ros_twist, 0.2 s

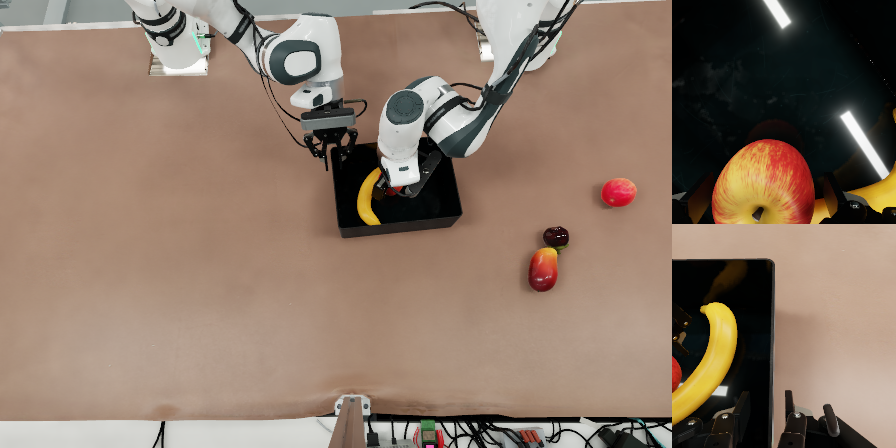R 418 -19 90, 60 8 -79, 14 -99 0, 33. L 440 131 33, 0 0 -100, 85 -52 -1, 90. Camera 889 57 1028, -31 -6 -95, -5 100 -5

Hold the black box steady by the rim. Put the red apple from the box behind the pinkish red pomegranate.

right_twist: {linear: {x: -0.005, y: -0.007, z: -0.001}, angular: {x: 0.00, y: 0.03, z: 0.00}}
right_gripper: {position: 0.000}
left_twist: {linear: {x: -0.001, y: 0.001, z: -0.002}, angular: {x: 0.00, y: 0.00, z: 0.00}}
left_gripper: {position: 0.090}
